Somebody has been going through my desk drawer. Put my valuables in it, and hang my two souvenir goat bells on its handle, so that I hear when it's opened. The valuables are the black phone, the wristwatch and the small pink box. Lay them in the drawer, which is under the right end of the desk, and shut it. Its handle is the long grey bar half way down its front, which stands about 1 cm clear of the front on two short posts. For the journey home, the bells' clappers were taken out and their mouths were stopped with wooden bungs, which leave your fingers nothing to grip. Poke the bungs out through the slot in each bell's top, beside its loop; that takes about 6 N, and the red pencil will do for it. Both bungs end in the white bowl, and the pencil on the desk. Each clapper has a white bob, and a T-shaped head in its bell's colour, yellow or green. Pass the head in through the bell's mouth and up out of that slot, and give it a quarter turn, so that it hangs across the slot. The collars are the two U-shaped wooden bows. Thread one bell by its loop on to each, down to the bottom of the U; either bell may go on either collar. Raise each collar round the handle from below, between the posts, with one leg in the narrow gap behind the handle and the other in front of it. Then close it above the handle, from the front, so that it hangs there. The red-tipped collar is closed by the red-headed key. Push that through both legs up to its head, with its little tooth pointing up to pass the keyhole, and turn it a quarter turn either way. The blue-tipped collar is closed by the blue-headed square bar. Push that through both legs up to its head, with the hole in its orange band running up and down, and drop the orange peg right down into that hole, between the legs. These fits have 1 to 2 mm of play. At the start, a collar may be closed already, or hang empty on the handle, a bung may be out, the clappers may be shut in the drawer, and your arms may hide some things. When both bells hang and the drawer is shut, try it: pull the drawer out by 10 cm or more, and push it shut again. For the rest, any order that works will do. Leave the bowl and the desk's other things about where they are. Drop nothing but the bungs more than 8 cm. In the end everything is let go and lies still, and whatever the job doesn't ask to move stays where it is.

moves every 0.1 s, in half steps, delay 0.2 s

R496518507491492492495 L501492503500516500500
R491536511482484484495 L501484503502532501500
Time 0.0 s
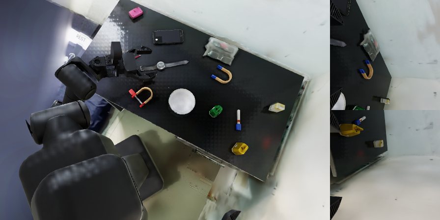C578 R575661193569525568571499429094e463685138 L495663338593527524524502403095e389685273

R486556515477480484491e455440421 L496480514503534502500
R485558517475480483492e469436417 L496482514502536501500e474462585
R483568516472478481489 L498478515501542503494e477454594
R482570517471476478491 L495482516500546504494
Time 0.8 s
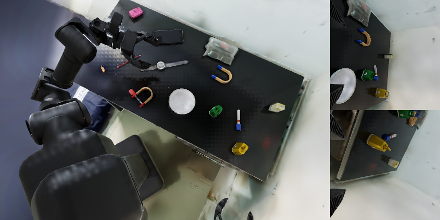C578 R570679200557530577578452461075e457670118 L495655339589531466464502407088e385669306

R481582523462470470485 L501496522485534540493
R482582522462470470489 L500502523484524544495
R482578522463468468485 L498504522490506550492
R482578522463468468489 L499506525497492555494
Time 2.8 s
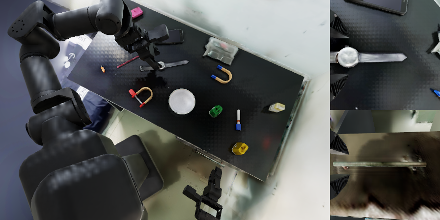C578 R566730223538557573526418550033e489673117 L494690353542591506515500401062e396627337

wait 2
R512512512 L506518499
R522524525 L510536499
R520524529501500503495 L507544497
R515520526501500503495 L504540498
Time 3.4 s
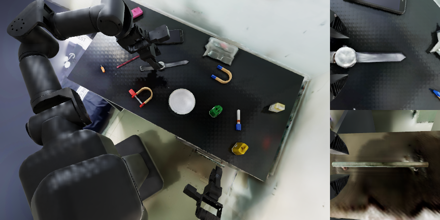C578 R568732224539557572527418550033e490674118 L495692353542590507515500401062e396625337

R511516521500500500490 L503534499
R508512517500500500492 L502530501
R504506509500500500492 L500526500499500502494e506480501
R501502503500500500495 L498524499499498502494e506490501
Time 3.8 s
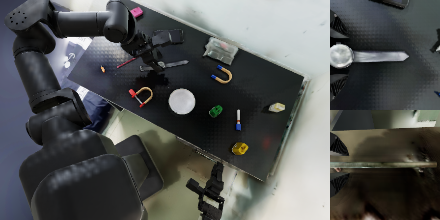C578 R571736229539557572527418550026e493677123 L497699353542590507515500401062e397620338

R500502500500500500477 L499512502500498500482
R500500500500500500479 L496504502500500500485
R500500500500500500487 L499500502500500500489
R498502499499500502491 Le502488501
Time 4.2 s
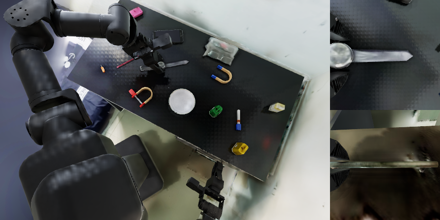C578 R571736230539557572527418550012e493678124 L497702352542591506516500401050e398617339

R498502499499500502491
R498502499502500501491 L497502501
hold
hold
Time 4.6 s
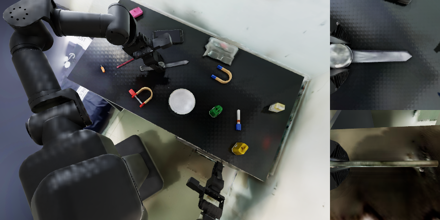C578 R571736230539557572527418550010e493678124 L497702353542590506516500401043e398617339

L497502501500500500460
L497502501500500500460
R492502486 L497502501502500501460e502496501
R485502474 Le503492502
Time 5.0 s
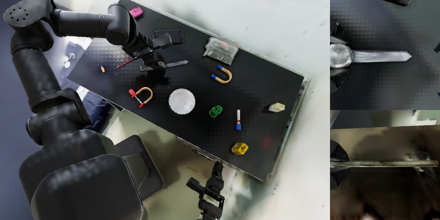C578 R571736230539557573527418550010e493678124 L497702353542590506516500401043e398617339

R474502454
R467502440
R472502450
R473502448
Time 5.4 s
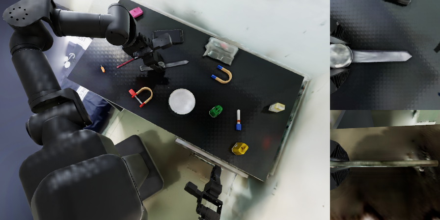C578 R568736224539556573527417550010e490675120 L497702353542590507515500401043e398617339

R467502440
R472502450
R472502450
R467502440
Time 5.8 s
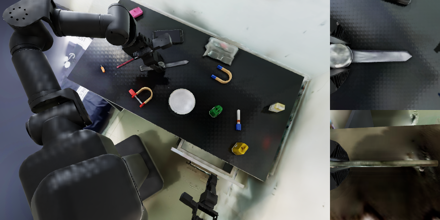C578 R562736213539556573527417549010e485668112 L497702353542590507515500401043e398617339

R473502448
R473502448
R468502441
R472502450
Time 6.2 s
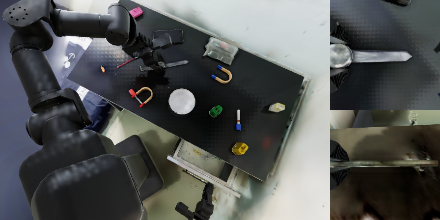C578 R557736203539556573527417549010e480661106 L497702353542590507515500401043e398617339

R473502448
R468502441
R472502450
R473500448e487460483
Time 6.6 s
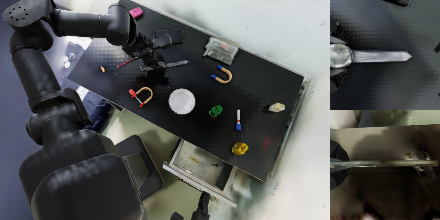C578 R551736192539556573527417549010e476654102 L497702353542590507515500401043e398617339

R468500441e484454481
R474502451
R474500451
R468500441
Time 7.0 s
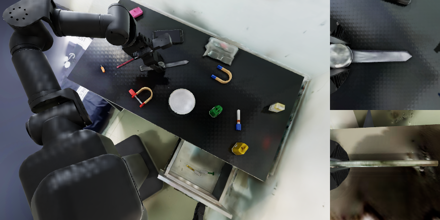C578 R545737182539557573527418550010e472646098 L497702353542590507515500401043e398617339

R473500448
R480500464
R484500469
R489500479499500502514
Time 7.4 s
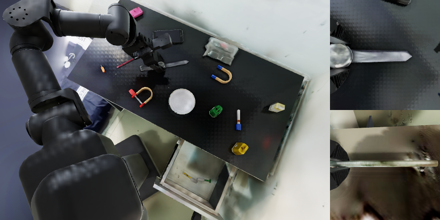C578 R540737172538557573527418550010e469641097 L497702353542590507515500401043e398617339

R495500490
R498500496500500500509
hold
hold
